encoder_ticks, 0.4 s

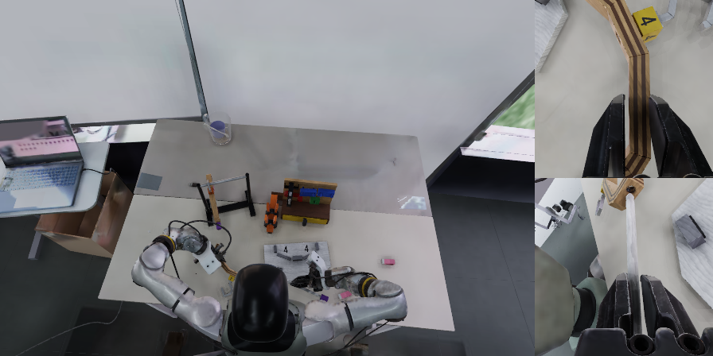R joints -58 -91 106 -22 83 -8 44, 143 -96 78, -4 88 -46, 70 -30 -64, 8. L joints -97 76 -127 6 -12 -50 -33, 203 149 71, -16 -50 -85, -64 71 -30, 14. Camera -90 -17 1136, 51 2 -86, 4 -100 0
1384,1016,3256,1797,2993,1960,2545,8,948,2916,606,2115,1908,1477,1674,14

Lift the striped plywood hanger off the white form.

1374,1041,3246,1790,3009,1970,2518,0,953,2913,610,2124,1907,1468,1673,0
